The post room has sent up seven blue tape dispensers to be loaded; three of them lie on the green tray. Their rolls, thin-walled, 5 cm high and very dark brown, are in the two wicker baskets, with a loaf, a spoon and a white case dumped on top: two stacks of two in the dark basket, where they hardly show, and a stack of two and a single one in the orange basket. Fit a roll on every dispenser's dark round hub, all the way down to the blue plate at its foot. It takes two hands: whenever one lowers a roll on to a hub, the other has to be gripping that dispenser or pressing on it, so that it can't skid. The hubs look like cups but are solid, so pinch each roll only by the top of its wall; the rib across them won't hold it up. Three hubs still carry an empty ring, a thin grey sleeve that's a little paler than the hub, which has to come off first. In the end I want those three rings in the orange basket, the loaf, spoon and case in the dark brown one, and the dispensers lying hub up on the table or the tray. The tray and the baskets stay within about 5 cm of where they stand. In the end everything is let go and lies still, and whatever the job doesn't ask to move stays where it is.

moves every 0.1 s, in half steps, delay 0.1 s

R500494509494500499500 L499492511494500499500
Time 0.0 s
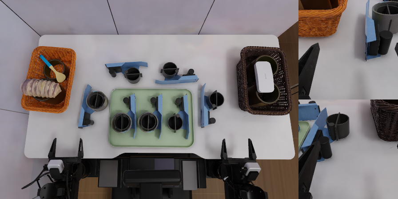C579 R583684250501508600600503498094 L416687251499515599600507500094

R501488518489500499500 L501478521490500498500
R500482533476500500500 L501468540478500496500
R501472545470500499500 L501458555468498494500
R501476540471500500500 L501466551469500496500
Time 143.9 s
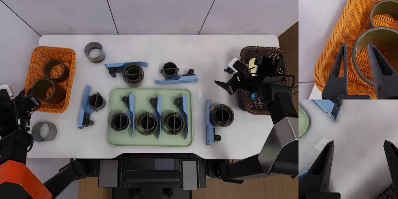C579 R569683314453575545567497574061 L377675298474557578595501531025

R430522523496466500506
R438520520496470500507
R443518518496472500500
R453516516498478499505
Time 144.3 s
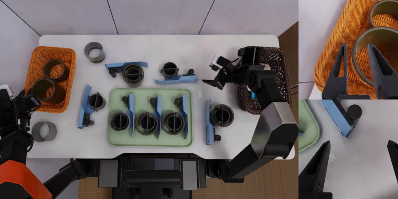C579 R556686318444576533549498587070 L377675298474557578595501531025

R458514514498480499500
R467512509498484499500
R472510509497486501500
R475510506497488501500
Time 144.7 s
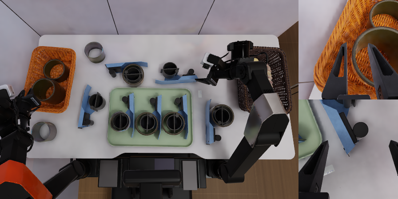C579 R549688320441577526538498593073 L377675298474557578595501531025

R478508505498490499500
R481508502498492499500
R483506503498492499500
R483506503498492499505
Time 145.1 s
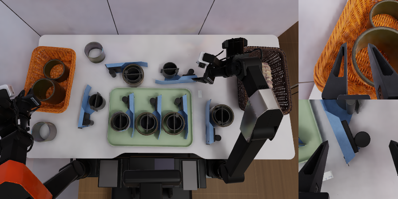C579 R546689321440577522532499595073 L377675298474557578595501531025

R483506503500492500505
R484506501499492502500
R486504502497492501500
R490504502
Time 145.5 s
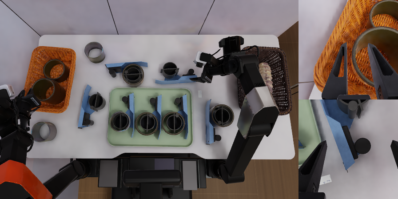C579 R544689322439577519528499596078 L377675298474557578595501531025

R493502501
R496502498
R497500497
R497500497
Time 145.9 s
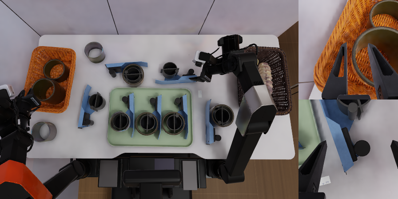C579 R543690322439577517527499596078 L377675298474557578595501531025

R496500498
R496500498
hold
hold
hold
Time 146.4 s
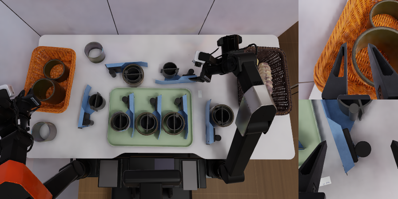C579 R543690322439577517526500596078 L377675298474557578595501531025

hold
R500510496 L497508501
R501520494 L496516500
R503526493 L494524499
R503526493 L497530497
R503520495 L499526497
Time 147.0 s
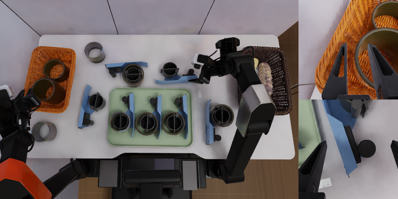C579 R543694321439577516526501597078 L376677298473555579595501532025

R502516496 L501522498
R503514499 L500520500
R502512501 L501520498
R502512501 L501520498
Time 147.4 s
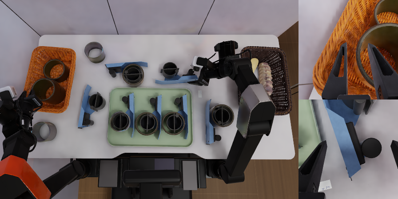C579 R543698320439577516526501597078 L376680298473555579595501532025

R502512501 L503520499
R502512501 L503518499
R502510501 L503516499
R502510501 L503510499
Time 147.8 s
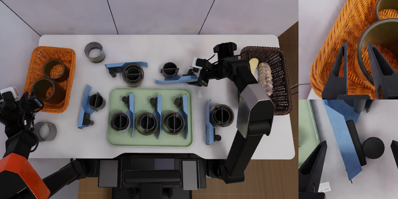C579 R543700320439577516526500597078 L376683298473556579595501532025

R502510501 L503506499
R501506503 L503504499
L502504501
hold
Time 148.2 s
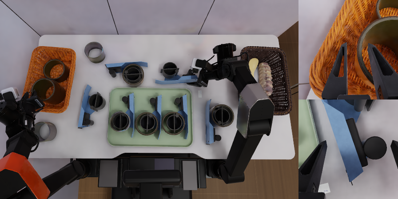C579 R543701320438577516526500597078 L376683298473556578595501532025

hold
hold
hold
hold
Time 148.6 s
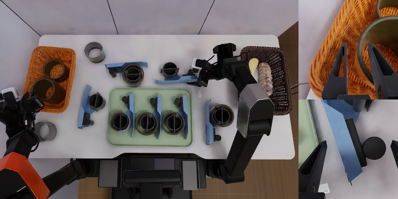C579 R543701320438577517526500597078 L376684298473556578595501532025

hold
R502500501500500500460 L500500500500500500475
R503500499500500500460 L500500500500500500475
R501500498500500500460 L501500498500500500488
R500500500500500500460 L501500498498500499495
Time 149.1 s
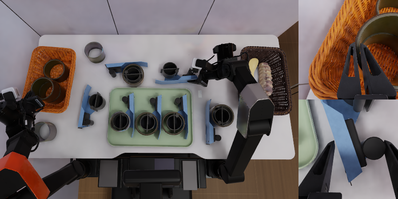C579 R543701321438577517526500597058 L376684298473556578595501532006

R500502500500500500460 L500500500500500500495
R500500500500500500460 L500500500500500500495
L500482500
L500464500
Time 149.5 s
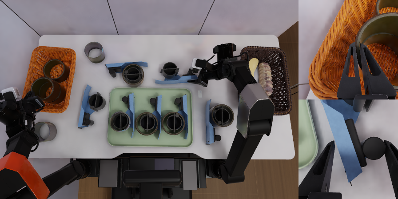C579 R543701321438577517526500597058 L376684298473556578595501532006

L514444502500502500496
L524422509504506502496
L524434509505506503496
L542460515507510503496
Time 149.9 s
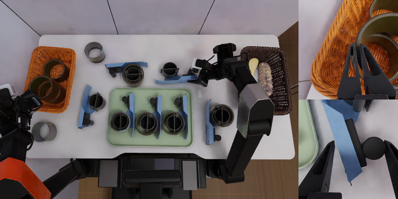C579 R543701321438577517526500597058 L378676298475559577595500530006

L562484518504514502496
L578494521502518501496
L580496522502518501496
L580498522503518499496
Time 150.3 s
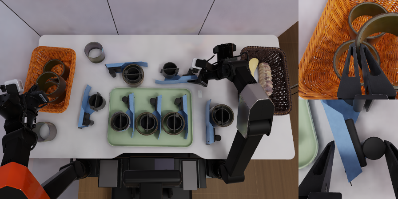C579 R543701321438577517526500597058 L389673302481557580597501523006

L580498522503520499496
L580498522503520499496
L578498523502518501496
L579500524502518501496
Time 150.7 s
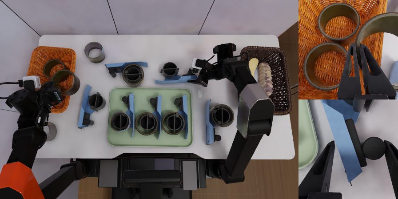C579 R543701321438577517526500597058 L403674305490557581599501511006

L579502524503518499496
L579504524501518498496
L579504524500518500496
L580504526500518500496
